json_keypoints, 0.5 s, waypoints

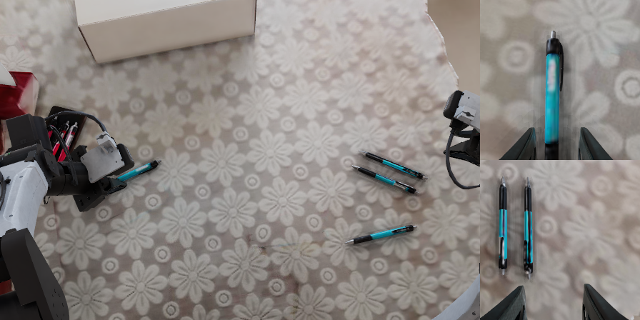R 357 -399 119, 26 42 -87, 85 -53 0, 40. L 401 212 34, 18 -54 -82, -94 -34 1, 31. Camera 99 18 951, 32 -4 -95, -14 -99 0
{"right": {"points": [325.7, -448.9, 223.8, 331.3, -382.8, 119.5, 381.9, -414.4, 119.2]}, "left": {"points": [379.5, 277.1, 132.8, 377.1, 203.6, 34.6, 425.0, 220.7, 33.8]}}

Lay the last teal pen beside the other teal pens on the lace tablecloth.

{"right": {"points": [325.7, -448.8, 223.9, 331.0, -382.5, 119.6, 382.2, -414.5, 119.3]}, "left": {"points": [386.5, 267.4, 116.6, 384.9, 194.1, 18.1, 433.7, 211.1, 18.2]}}
